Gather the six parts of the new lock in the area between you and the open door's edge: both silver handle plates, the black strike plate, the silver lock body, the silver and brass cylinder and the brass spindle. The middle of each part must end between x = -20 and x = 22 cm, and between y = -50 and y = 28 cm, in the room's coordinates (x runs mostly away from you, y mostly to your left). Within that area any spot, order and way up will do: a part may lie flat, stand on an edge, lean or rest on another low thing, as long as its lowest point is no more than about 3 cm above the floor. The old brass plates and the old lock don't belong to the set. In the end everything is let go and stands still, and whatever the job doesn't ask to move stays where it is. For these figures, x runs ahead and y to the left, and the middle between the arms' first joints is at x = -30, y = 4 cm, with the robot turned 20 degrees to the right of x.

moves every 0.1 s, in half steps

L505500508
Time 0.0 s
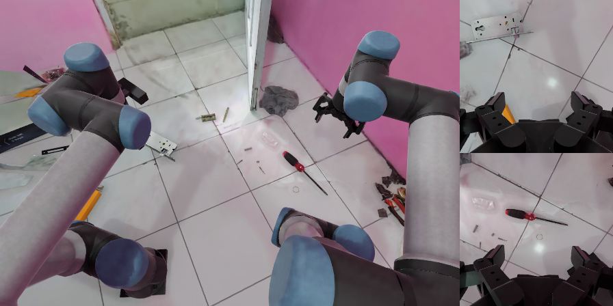C559 R576664366498600499578501437085 L425664357500600498578499437085

L515502531500506500500
L532508568500514500500
L553518612500524500500
L577532656500534500500
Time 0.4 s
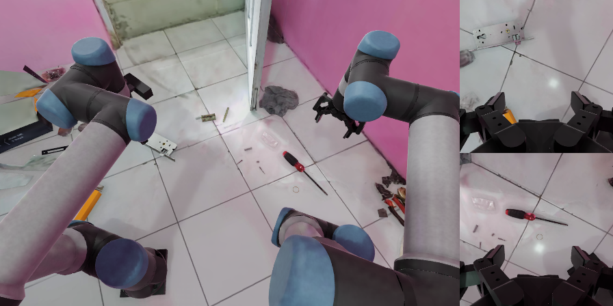C559 R576664366498600499578501437085 L428665364500600498574499433085

L598552695500542500500
L617578725502548500500
L595570679502540500500
L606594692502542500500
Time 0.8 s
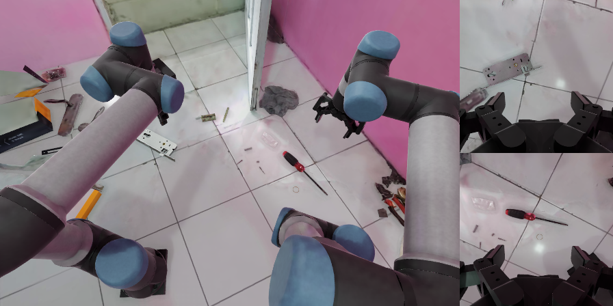C559 R576664366498600499578501437085 L440672387500600499562499421085

L615620699500546500500
L593602659500536500500
L604632670500542500500
L610656672500544500500
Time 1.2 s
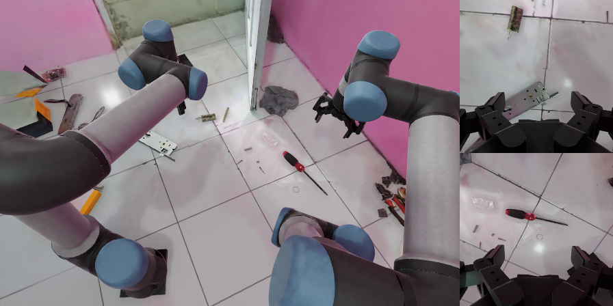C559 R576664366498600499578501437085 L452684409500600499548499412085

L587630635500534500500
L593652637500536500500
L591662627500536500500
L588670619500536502500
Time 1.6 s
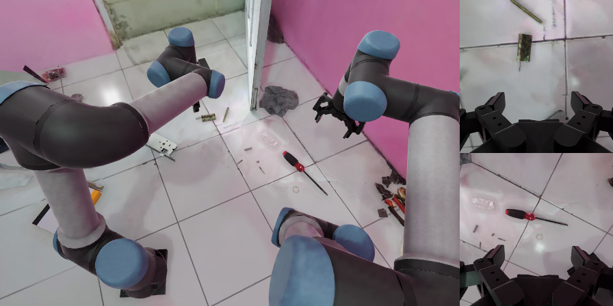C559 R576664366498600499578501437085 L463702426501600500534499406085

L581660604500534502500
L562630577500526502500
L540590549500518500500
L524556528500510500500
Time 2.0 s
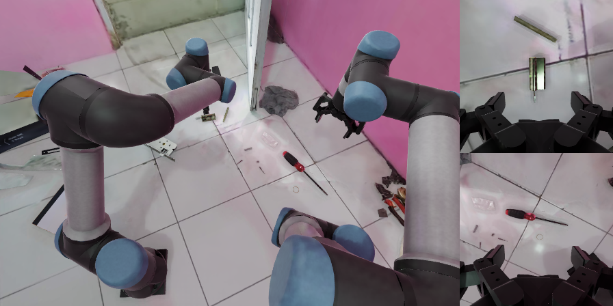C559 R576664366498600499578501437085 L471717436500600500523500403085

L513532513500506500500
L506518505
L504510502
L502506500
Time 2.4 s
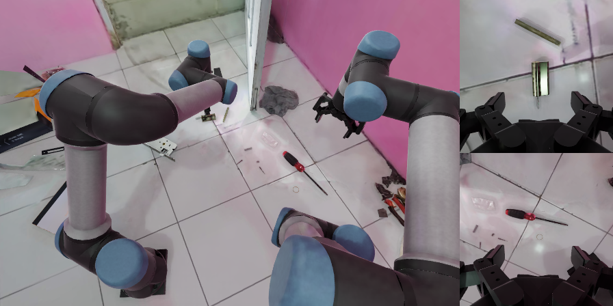C559 R576664366498600499578501437085 L472720438500600500521500402085

L502506498
L502504498
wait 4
L502534498500496500500
L507596493500490500500
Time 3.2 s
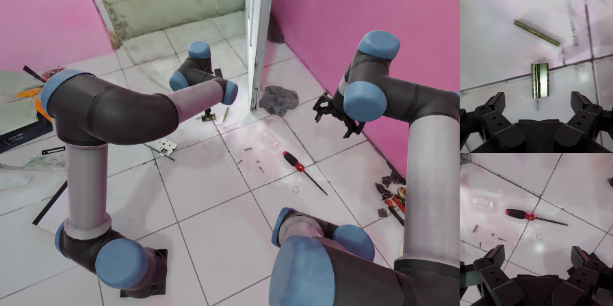C559 R576664366498600499578501437085 L473722438500600500521500402085

L509628491500488500500
L507612491500490500500
L505582492500492500500
L502548494
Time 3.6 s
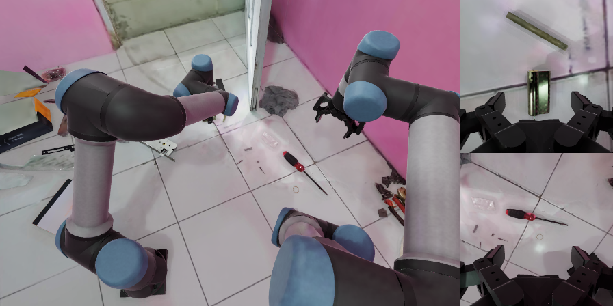C559 R576664366498600499578501437085 L474734437500600500525500403085

L500524496
L500512498
L500506498
hold
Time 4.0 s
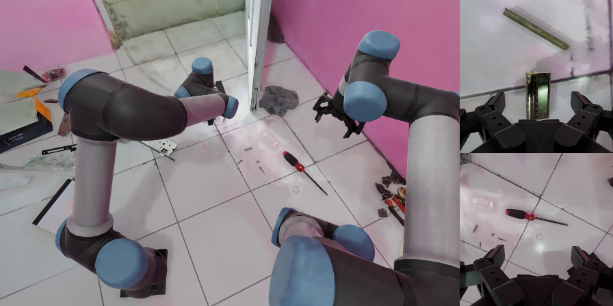C559 R576664366498600499578501437085 L474737437500600500526500403085

hold
hold
hold
hold
L500498500500500500460
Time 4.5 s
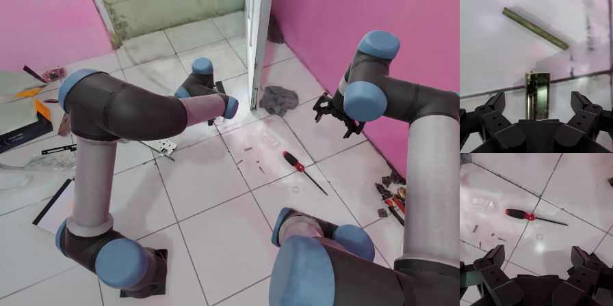C559 R576664366498600499578501437085 L474737436500600500526500403085

L500498500500500500460
L500498500500500500460
hold
L500498500500500500460
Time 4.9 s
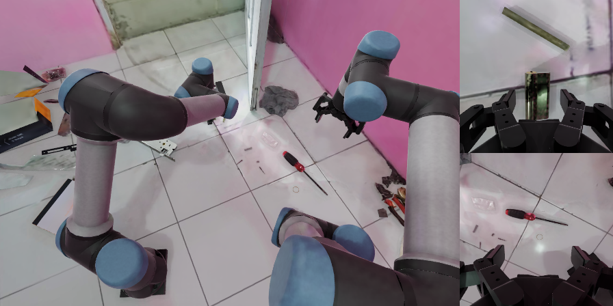C559 R576664366498600499578501437085 L474737436500600500526500403052

L500498500500500500460
L500498500500500500460
L500498502500500500460
L500498502500500500463
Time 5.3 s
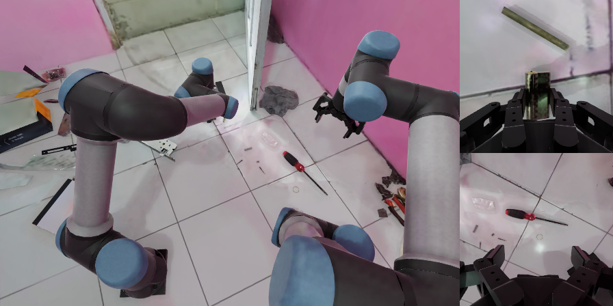C559 R576664366498600499578501437085 L474737436500600500526500403031

L500498502500500500469
L500498502500500500469
L500482502500500500469
L500454502
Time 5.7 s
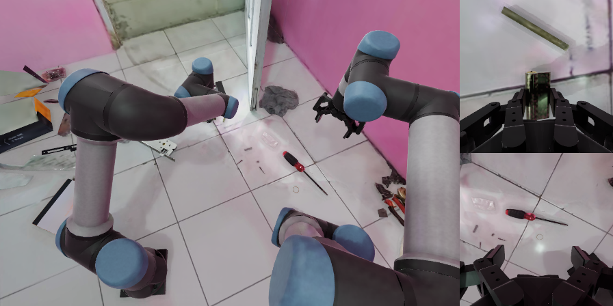C559 R576664366498600499578501437085 L474736436500600499526500403031

L500438502
L500444502
L500458502
L500474502
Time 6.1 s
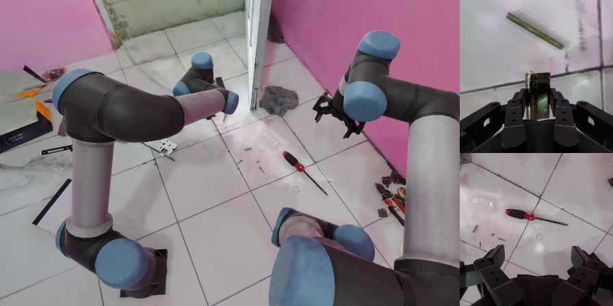C559 R576664366498600499578501437085 L474731436500600499526499403031

L500484502
L500490502
L500496502
hold
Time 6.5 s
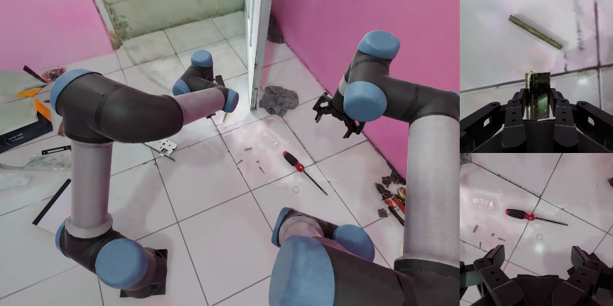C559 R576664366498600499578501437085 L474729436500600500526500403031

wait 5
L500504498
L500504498
L500504498
L505500484500496500490
L515486443500486500490
L527470389500472500490
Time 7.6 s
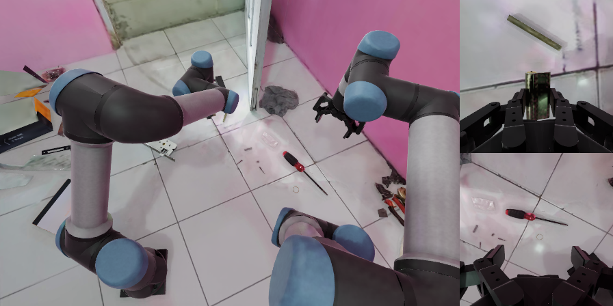C559 R576664366498600499578501437085 L474729436500600500527500404031

L537454334500458500490
L536448298500448500490
L527452293500446500490
L518462324500456500490
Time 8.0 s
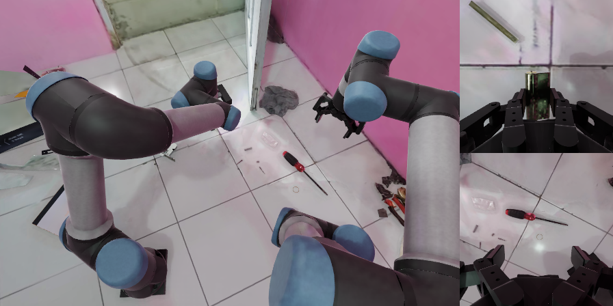C559 R576664366498600499578501437085 L478724413500600499546500411031

L508474375502468500490
L504482423502482500490
L503488460502490500490
L502492480
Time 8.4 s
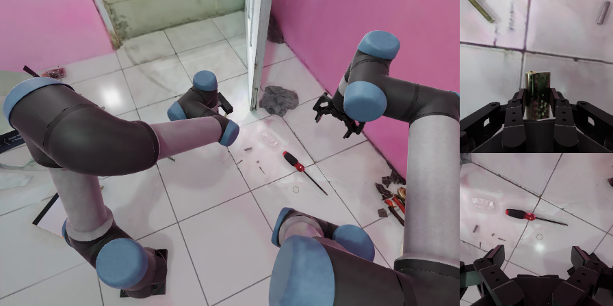C559 R576664366498600499578501437085 L479722401500600500555500416031

L501494492
L502494496
L502496498
hold
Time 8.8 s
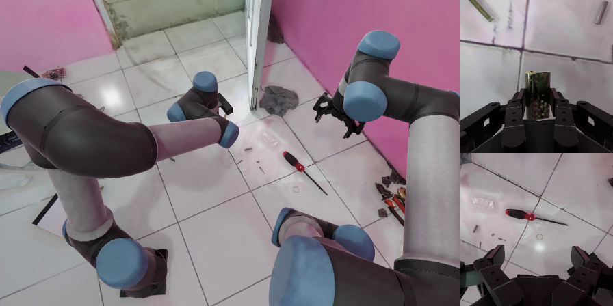C559 R576664366498600499578501437085 L479721401500600500556500417031

hold
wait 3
L500532502
L500590502
L498620500
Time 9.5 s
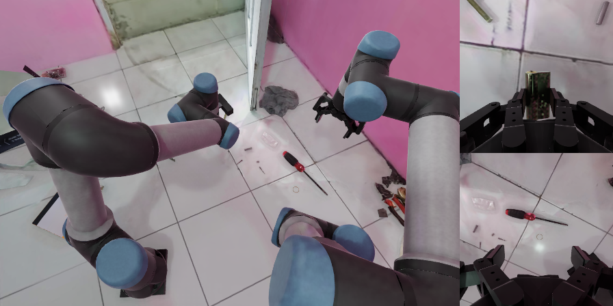C559 R576664366498600499578501437085 L479724401500600501555501417031

L498608500
L496580498
L496548498
L496528498
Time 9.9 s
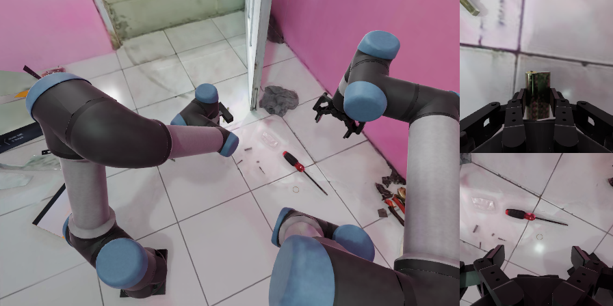C559 R576664366498600499578501437085 L479734401500600501555501417031

L496516498
L496512498
L498508498
L498504498
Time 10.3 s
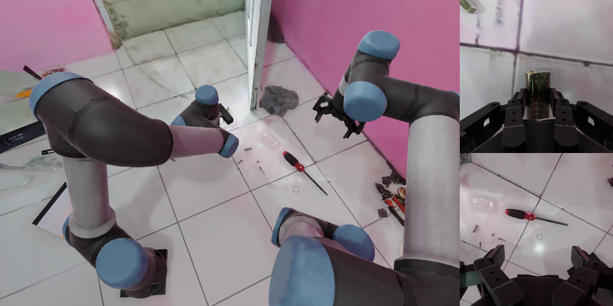C559 R576664366498600499578501437085 L479736401500600501555500417031

hold
hold
L498498500500500500540
L500498500500500500540
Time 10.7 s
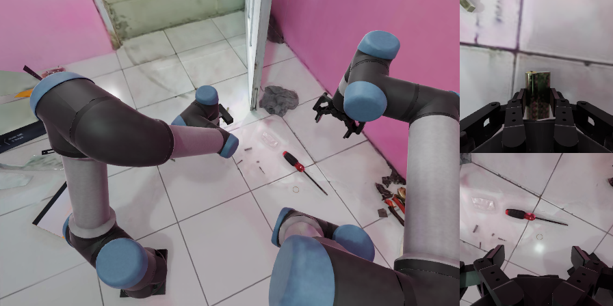C559 R576664366498600499578501437085 L479736401500600500555500417031

L500498500500500500540
L500498500500500500540
L500498500500500500540
L500498500500500500524
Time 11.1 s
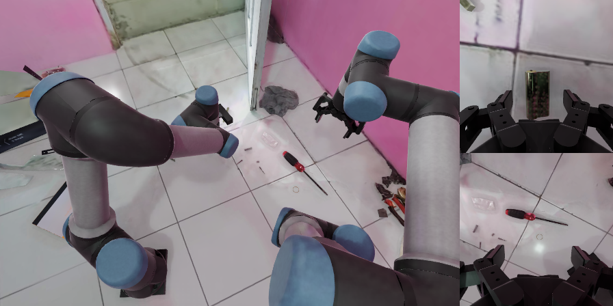C559 R576664366498600499578501437085 L479736401500600500555500417068

L500498500500500500509
hold
hold
hold
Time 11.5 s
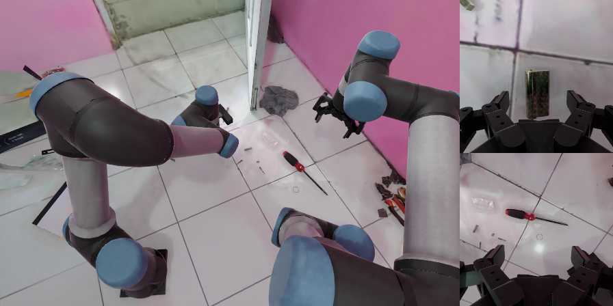C559 R576664366498600499578501437085 L479736400500600500555500417075

hold
L507494511500496500500
L519484541500482500500
L537466581500464500500
L552448624500442500500
L565430659500424500500
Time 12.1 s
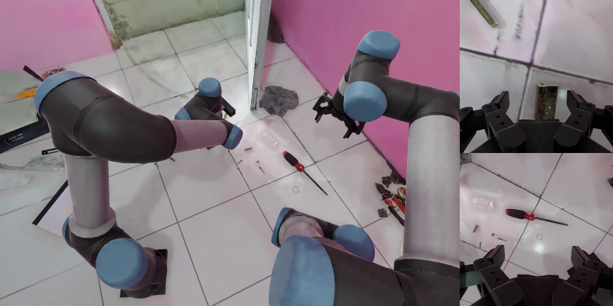C559 R576664366498600499578501437085 L483732409500600500566500424075

L569416683500412500500
L566408689500406500500
L555408680498408500500
L543416655498418500500
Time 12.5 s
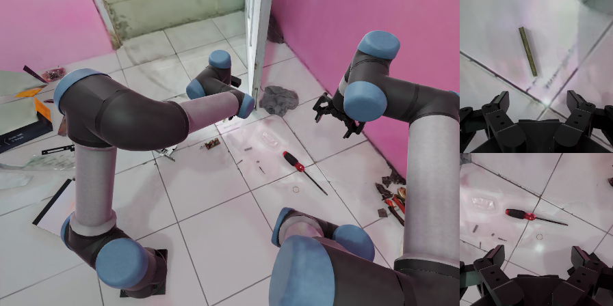C559 R576664366498600499578501437085 L491721431500600501589500454075

L530436618498436500500
L518460577500458500500
L512480543500474500500
L506494522500486500500
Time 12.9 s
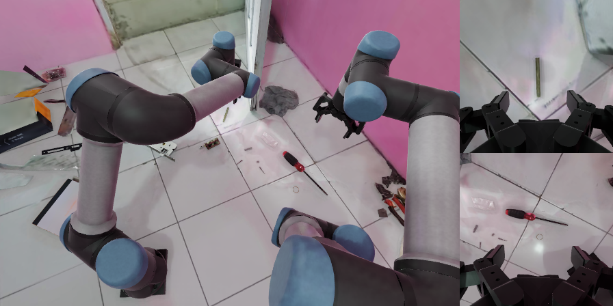C559 R576664366498600499578501437085 L493714442500600501596500473075

L503502510498494500500
L500506506
L500508502
L500508502
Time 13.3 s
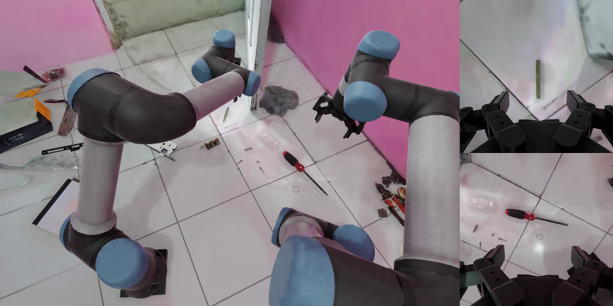C559 R576664366498600499578501437085 L493714443500600500597500475075

L502506500
hold
hold
hold
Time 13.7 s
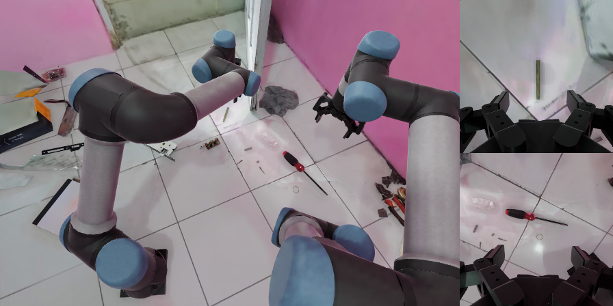C559 R576664366498600499578501437085 L494715443500600499597500475075

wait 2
L502546500
L502632496
L501676490
L499656490
L499614490
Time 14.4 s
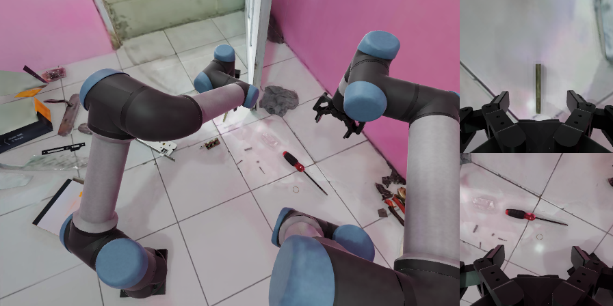C559 R576664366498600499578501437085 L494728443500600500597500475075

L499566492
L502534494
L502518496
L502508496
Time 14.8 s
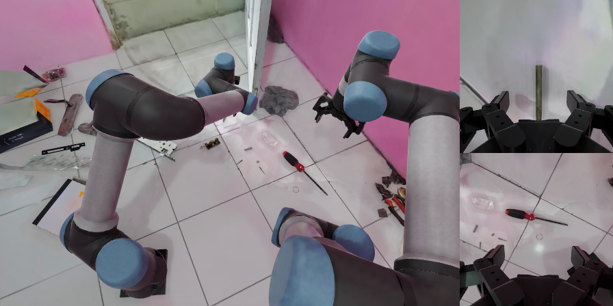C559 R576664366498600499578501437085 L493736442500600500597500475075

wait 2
L502494500
L500494500
L500494502
L500494502
L500494502
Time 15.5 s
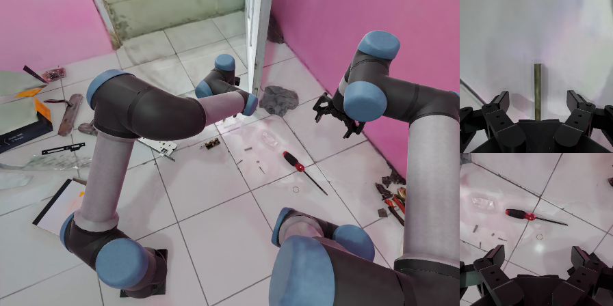C559 R576664366498600499578501437085 L494737441500600499597500475075

L500494502
L500494504
L500494504
L500496502
hold
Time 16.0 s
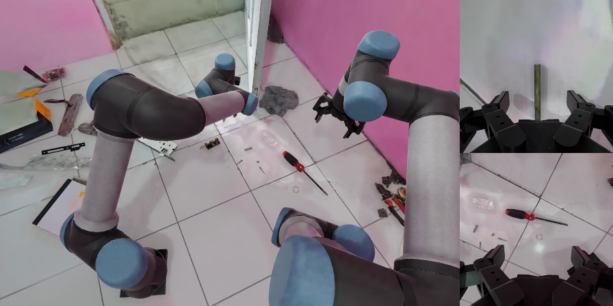C559 R576664366498600499578501437085 L494737441500600499597500475075

hold
hold
hold
L500500500502500500460
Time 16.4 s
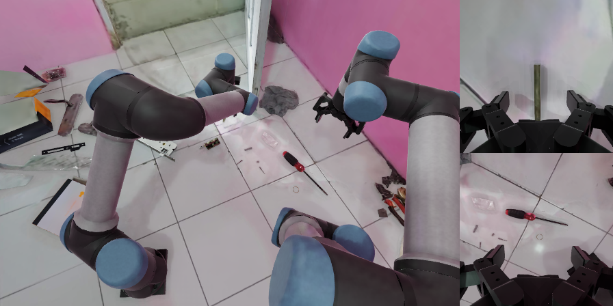C559 R576664366498600499578501437085 L494736442500600500597500475075

L500500500500500500460
L500502500500500500460
hold
L500502498500500500460
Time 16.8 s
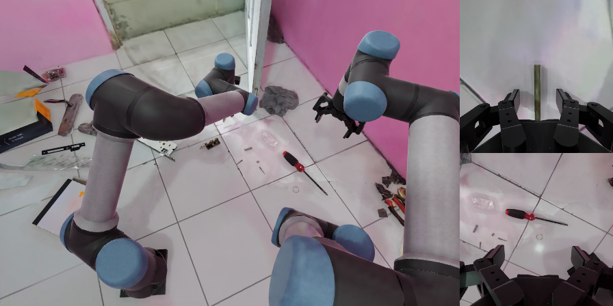C559 R576664366498600499578501437085 L494736442500600500597500475041

L500502498500500500460
L500502498500500500466
L500502500500500500466
L500500500500500500473
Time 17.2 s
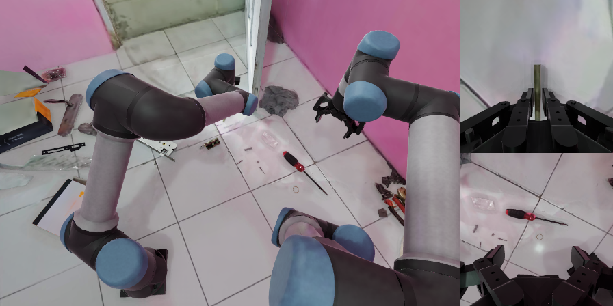C559 R576664366498600499578501437085 L494737442500600500597500475011

L500500500500500500487
L500500500500500500492
L500500500500500500492
L503494488500498500492
L508478451
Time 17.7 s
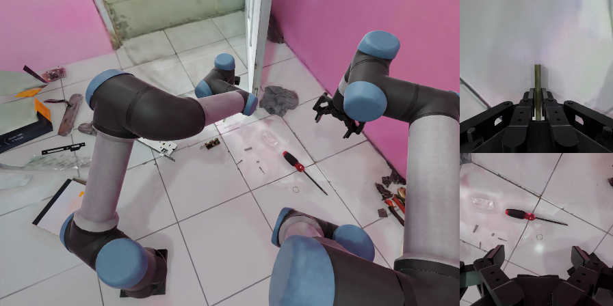C559 R576664366498600499578501437085 L494736441500600500597500475008

L514456399500492500492
L513434338500490500492
L506420283500486500492
L491418242500484500492
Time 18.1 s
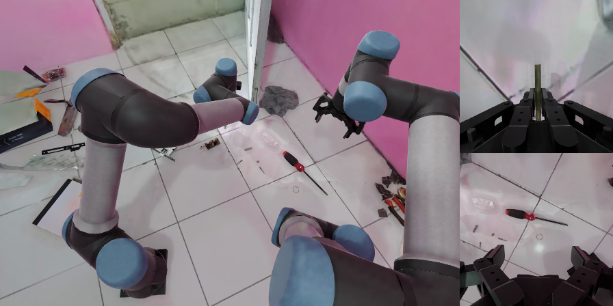C559 R576664366498600499578501437085 L495730424500600500598500479008

L489436290500486500492
L472448284500486500492
L461460290500486500492
L452472301500488500492
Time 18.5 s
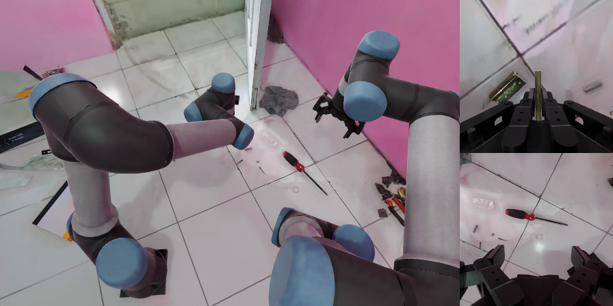C559 R576664366498600499578501437085 L493723401500600500599500485008

L455480335500490500492
L467490386500494500492
L478494432
L489498465
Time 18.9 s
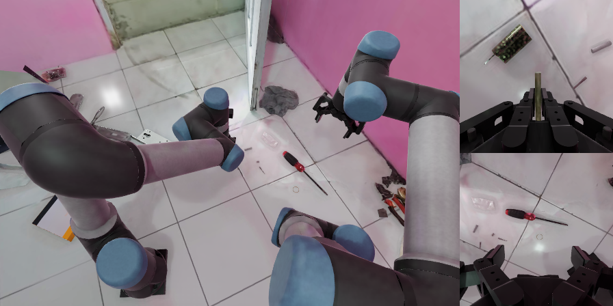C559 R576664366498600499578501437085 L488721382500600500599500488008

L497498484
L499500492
hold
hold
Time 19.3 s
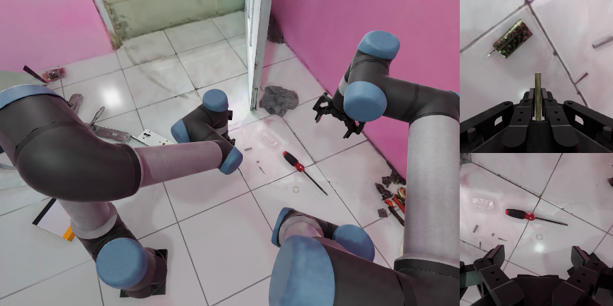C559 R576664366498600499578501437085 L487721380500600500599500489008

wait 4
L502530502
L502588502
L500618500
L498608500
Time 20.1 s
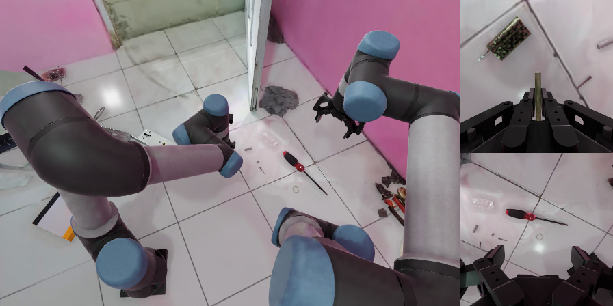C559 R576664366498600499578501437085 L488728381500600500599500489008

L498578498
L498548498
L498526498
L498514498
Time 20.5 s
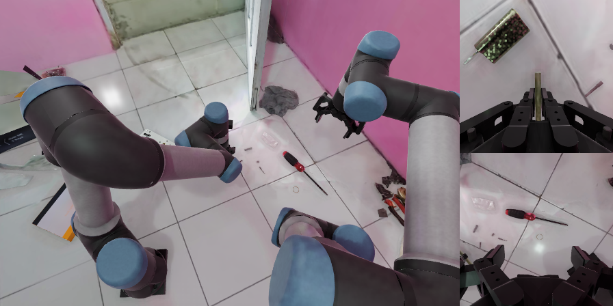C559 R576664366498600499578501437085 L488735381500600500599500489008

L498510498
L498506498
L498504498
hold
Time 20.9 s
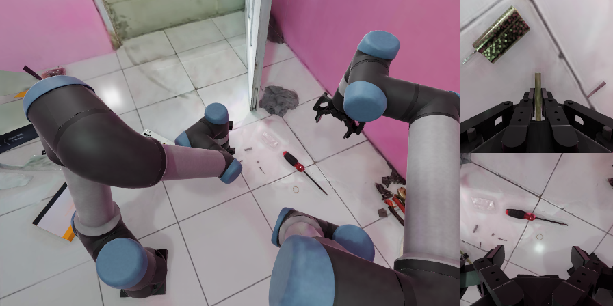C559 R576664366498600499578501437085 L488736380500600500599500489008

hold
L500498500500500500540
L500498500500500500540
L500498500500500500540
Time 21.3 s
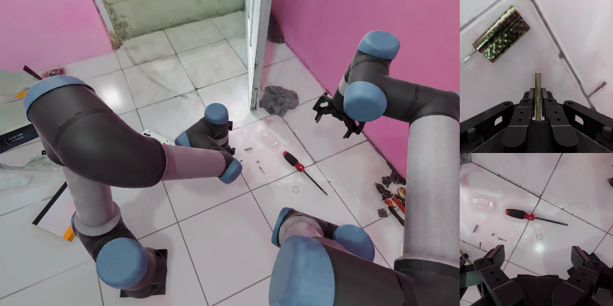C559 R576664366498600499578501437085 L488736380500600500599500489008

L500498500500500500540
L500498500500500500540
L500498500502500500540
L500498502502500500537
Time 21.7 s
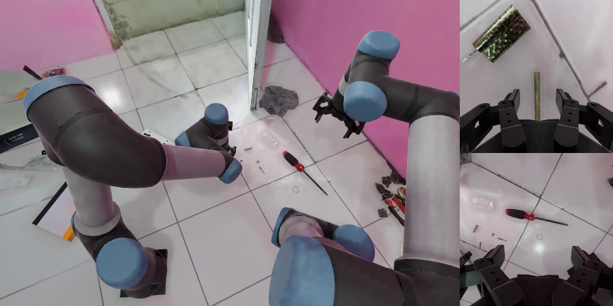C559 R576664366498600499578501437085 L488736380500600500599500489051

L500498502502500500537
L500498502502500500531
L500498502500500500518
L500498502500500500505
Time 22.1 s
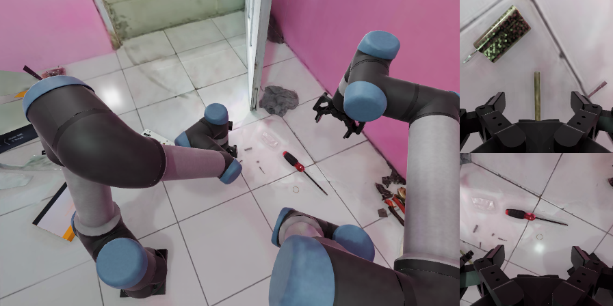C559 R576664366498600499578501437085 L488736380500600500599500489085

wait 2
L485496511500490500500
L441484539500466500500
L376470574500432500500
L300452607500394500500
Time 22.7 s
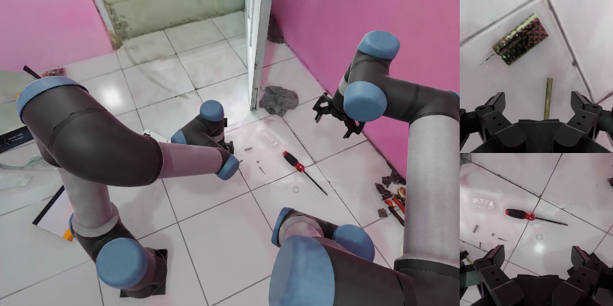C559 R576664366498600499578501437085 L481734384500600500600500501085

L323458591500406500500
L271448595500384500500
L234440586500372500500
L280452564500396500500
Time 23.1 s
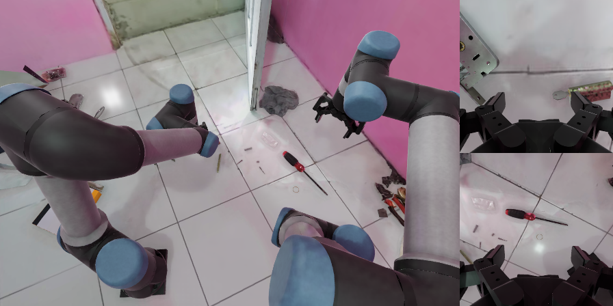C559 R576664366498600499578501437085 L455728396499600500589501546085

L260446554500388500500
L270450535500396500500
L303456522500410500500
L356468512502436500500
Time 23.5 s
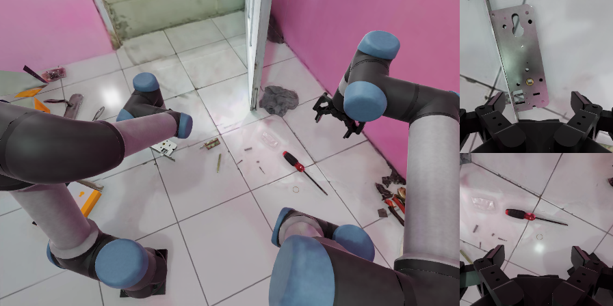C559 R576664366498600499578501437085 L429722401499600500562501578085

L408480505502460500500
L450488502502478500500
L474494502500488500500
L488496501
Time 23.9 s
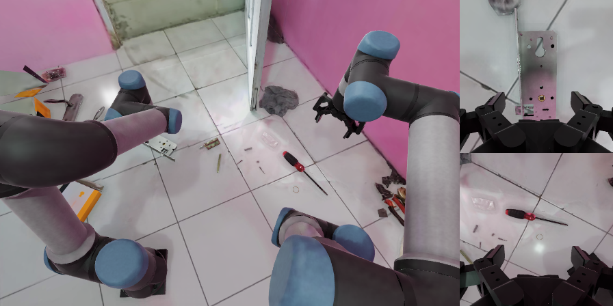C559 R576664366498600499578501437085 L421721401500600500552500586085

L492498503
L496500502
hold
hold
